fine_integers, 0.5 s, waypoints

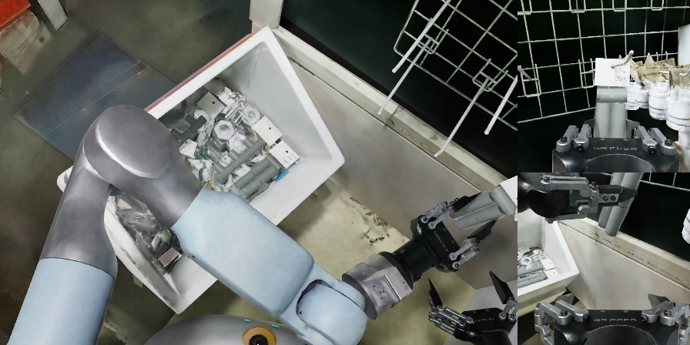R 303 -316 576, 78 25 -57, 29 -96 -2, 104. L 392 -307 695, 69 -71 -14, -73 -68 -11, 42. Camera 164 -2 1520, 26 5 -96, 18 -98 0
30333,-31633,57566,-26299,-3703,-13630,10360,39229,-30734,69548,18677,-9172,17029,4216

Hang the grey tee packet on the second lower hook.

30332,-31633,57566,-26299,-3703,-13630,10360,38698,-30334,69919,18445,-9268,16917,6640
